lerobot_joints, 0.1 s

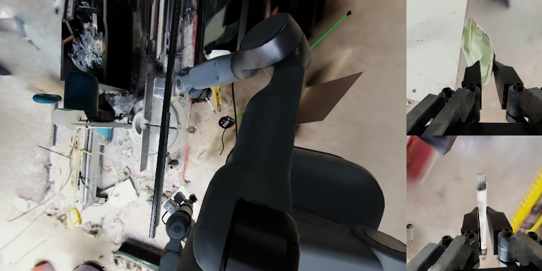R joints -69 29 -6 79 133 -30 44, 199 -437 14, -12 13 -99, -75 -67 0, 10. L joints 31 -56 67 -105 -108 28 -71, 177 77 63, 3 6 -100, -45 -89 -7, 14. Camera 45 -365 954, 15 12 -98, -97 -18 -17
{"right_j1.pos": -68.8, "right_j2.pos": 29.3, "right_j3.pos": -6.4, "right_j4.pos": 79.1, "right_j5.pos": 132.7, "right_j6.pos": -29.8, "right_j7.pos": 43.7, "right_grip.pos": 10, "left_j1.pos": 31.2, "left_j2.pos": -56.1, "left_j3.pos": 67.1, "left_j4.pos": -105.0, "left_j5.pos": -107.6, "left_j6.pos": 27.7, "left_j7.pos": -71.3, "left_grip.pos": 14}

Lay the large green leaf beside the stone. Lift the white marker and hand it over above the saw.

{"right_j1.pos": -68.8, "right_j2.pos": 29.3, "right_j3.pos": -6.5, "right_j4.pos": 79.1, "right_j5.pos": 132.8, "right_j6.pos": -29.8, "right_j7.pos": 43.7, "right_grip.pos": 0, "left_j1.pos": 31.0, "left_j2.pos": -55.9, "left_j3.pos": 67.1, "left_j4.pos": -105.6, "left_j5.pos": -107.9, "left_j6.pos": 27.7, "left_j7.pos": -71.6, "left_grip.pos": 0}
